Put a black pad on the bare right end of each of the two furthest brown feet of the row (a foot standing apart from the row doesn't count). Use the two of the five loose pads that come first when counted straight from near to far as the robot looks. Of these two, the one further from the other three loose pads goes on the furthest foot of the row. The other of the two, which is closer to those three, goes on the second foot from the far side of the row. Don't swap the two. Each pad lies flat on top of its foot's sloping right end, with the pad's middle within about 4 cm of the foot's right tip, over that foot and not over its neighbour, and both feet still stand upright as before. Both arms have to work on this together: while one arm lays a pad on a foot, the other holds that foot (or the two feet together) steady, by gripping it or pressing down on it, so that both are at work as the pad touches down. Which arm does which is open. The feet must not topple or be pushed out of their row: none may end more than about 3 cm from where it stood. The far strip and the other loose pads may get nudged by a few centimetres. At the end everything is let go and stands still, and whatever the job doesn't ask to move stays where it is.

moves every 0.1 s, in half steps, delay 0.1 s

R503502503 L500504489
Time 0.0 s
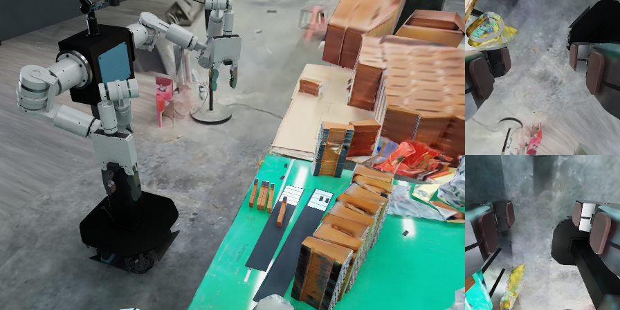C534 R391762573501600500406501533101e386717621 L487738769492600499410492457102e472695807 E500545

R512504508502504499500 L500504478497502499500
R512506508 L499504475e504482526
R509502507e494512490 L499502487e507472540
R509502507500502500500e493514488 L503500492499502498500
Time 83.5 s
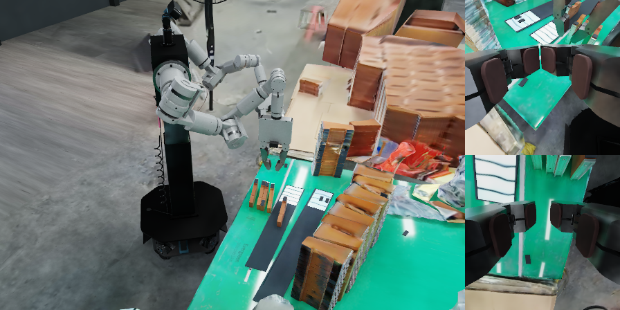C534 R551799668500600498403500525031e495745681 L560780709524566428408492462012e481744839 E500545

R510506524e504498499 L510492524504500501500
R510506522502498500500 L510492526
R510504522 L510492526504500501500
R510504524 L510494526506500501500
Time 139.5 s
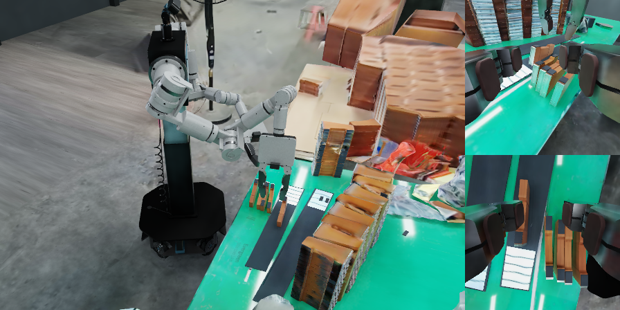C534 R545793606494597475403500524070e498743651 L541788661531531410407489464070e450769820 E500545

hold
hold
hold
hold
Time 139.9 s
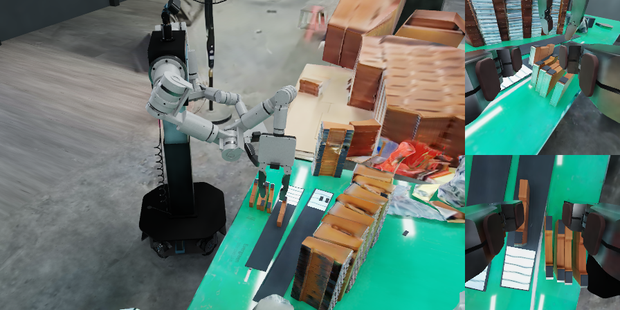C534 R545793606494597475403500524070e498743651 L541788661531531410407489464070e450769820 E500545

hold
hold
hold
hold
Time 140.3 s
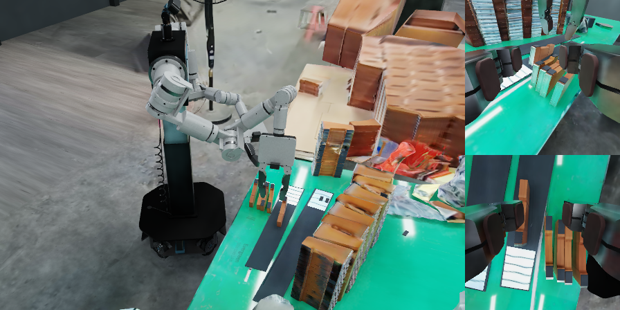C534 R545793606494597475403500524070e498743651 L541788661531531410407489464070e450769820 E500545

done
